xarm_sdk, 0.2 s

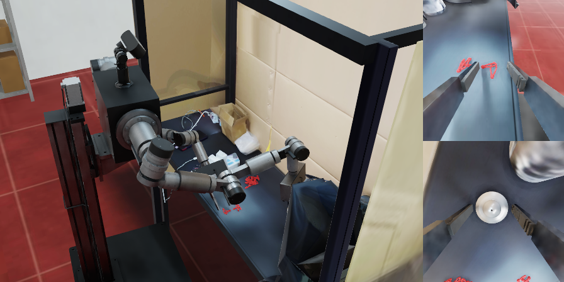R 558 -335 25, 9 -11 -99, -79 -62 0, 64. L 300 -214 30, 13 -76 -64, -99 -16 0, 46. Camera -256 -1455 1272, 31 76 -56, 93 -38 0
right.set_servo_cartesian([557.8, -334.9, 24.9, -179.8, -7.9, -51.9])
right.set_gripper_position(594)
left.set_servo_cartesian([299.6, -213.5, 29.5, -179.6, -50.2, -80.9])
left.set_gripper_position(424)

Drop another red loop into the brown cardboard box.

right.set_servo_cartesian([557.7, -334.9, 25.0, -179.8, -7.8, -51.9])
right.set_gripper_position(583)
left.set_servo_cartesian([299.4, -213.7, 27.0, -179.6, -50.2, -80.9])
left.set_gripper_position(206)
